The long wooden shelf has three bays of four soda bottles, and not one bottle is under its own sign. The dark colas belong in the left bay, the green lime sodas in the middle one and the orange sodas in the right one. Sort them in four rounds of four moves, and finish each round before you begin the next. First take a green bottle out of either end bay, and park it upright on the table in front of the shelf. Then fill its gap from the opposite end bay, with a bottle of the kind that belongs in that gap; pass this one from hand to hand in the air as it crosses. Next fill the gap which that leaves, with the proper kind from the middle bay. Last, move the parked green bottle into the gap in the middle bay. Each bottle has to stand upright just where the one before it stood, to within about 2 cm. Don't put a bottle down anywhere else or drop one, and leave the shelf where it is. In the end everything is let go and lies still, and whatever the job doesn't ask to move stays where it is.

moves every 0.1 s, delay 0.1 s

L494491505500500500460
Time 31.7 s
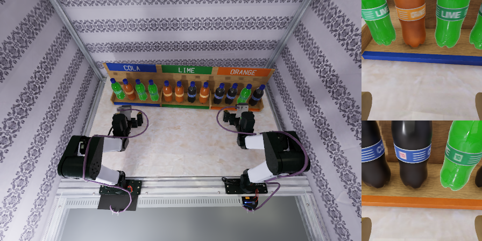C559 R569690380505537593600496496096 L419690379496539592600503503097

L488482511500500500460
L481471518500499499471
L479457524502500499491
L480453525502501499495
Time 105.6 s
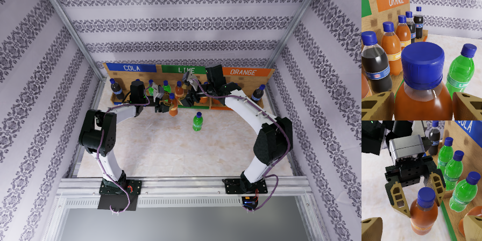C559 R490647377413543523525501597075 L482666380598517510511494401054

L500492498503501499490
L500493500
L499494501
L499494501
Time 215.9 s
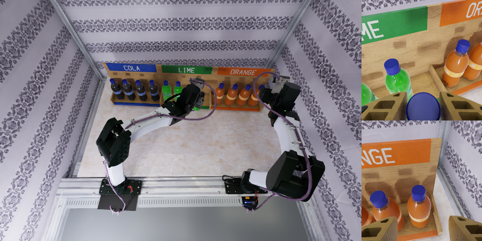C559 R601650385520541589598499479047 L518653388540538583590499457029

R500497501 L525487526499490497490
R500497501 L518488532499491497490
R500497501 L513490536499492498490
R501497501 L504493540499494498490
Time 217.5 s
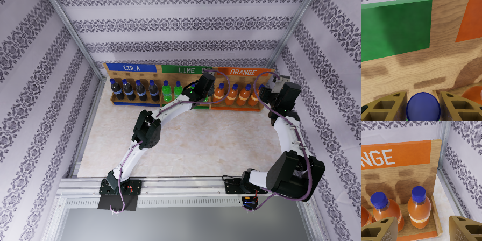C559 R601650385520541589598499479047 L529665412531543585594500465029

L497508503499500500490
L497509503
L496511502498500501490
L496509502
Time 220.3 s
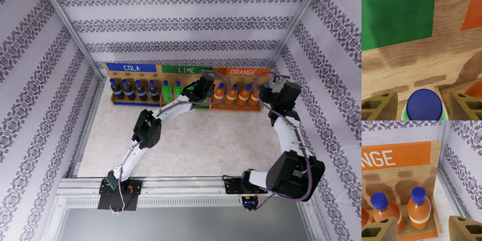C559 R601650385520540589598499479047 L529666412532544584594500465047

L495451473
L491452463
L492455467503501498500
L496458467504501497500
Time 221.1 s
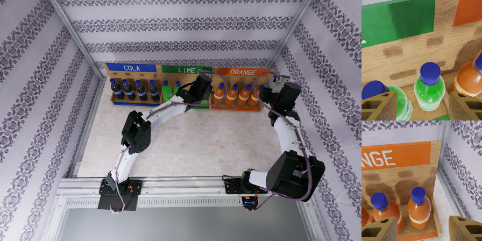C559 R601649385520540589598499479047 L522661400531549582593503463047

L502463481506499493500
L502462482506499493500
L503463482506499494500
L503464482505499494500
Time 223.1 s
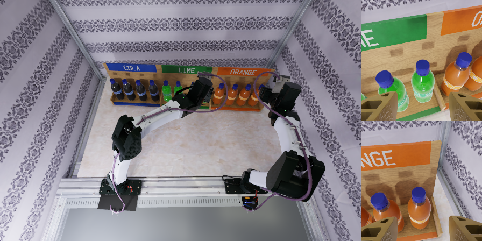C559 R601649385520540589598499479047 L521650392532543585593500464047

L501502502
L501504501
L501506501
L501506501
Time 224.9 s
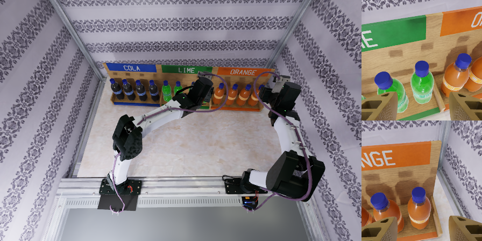C559 R601649385520540589598499479047 L522651392532542585593500464047

hold
hold
hold
hold
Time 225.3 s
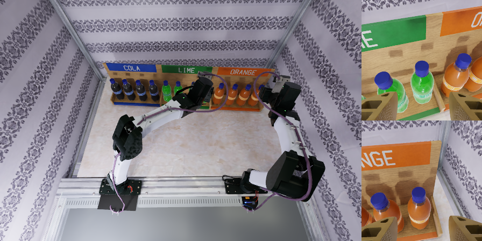C559 R601649385520540589598499479047 L522651392532542585593500464047

hold
hold
hold
hold
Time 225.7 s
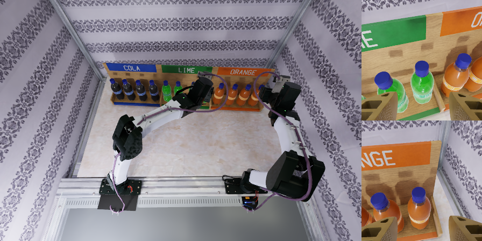C559 R601649385520540589598499479047 L522651392532542585593500464047

done
